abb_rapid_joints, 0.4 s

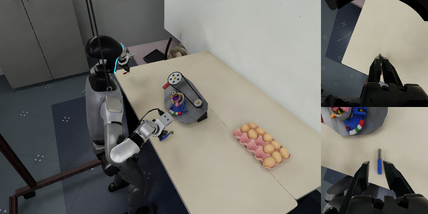R joints 11 -64 -18 -45 102 50 -27, 215 -154 69, 60 38 -70, 28 -92 -26, 30. L joints -33 70 11 39 -23 77 -31, 207 447 41, 29 16 -94, 45 -89 -2, 5. Camera -68 -805 863, 28 68 -67, 93 -38 0
T_ROB_R: MoveAbsJ [11.3,-63.5,-18.3,-44.5,102.5,49.7,-27.1], vmax, fine, tool0;
T_ROB_R: g_MoveTo 30.2;
T_ROB_L: MoveAbsJ [-33.3,70.1,10.6,38.8,-22.6,77.5,-31.0], vmax, fine, tool0;
T_ROB_L: g_MoveTo 4.9;

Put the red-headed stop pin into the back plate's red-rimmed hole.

T_ROB_R: MoveAbsJ [10.8,-58.8,-15.5,-53.4,89.2,47.8,-29.0], vmax, fine, tool0;
T_ROB_R: g_MoveTo 25.8;
T_ROB_L: MoveAbsJ [-23.1,68.9,24.3,24.6,-29.6,82.9,-32.0], vmax, fine, tool0;
T_ROB_L: g_MoveTo 0.0;
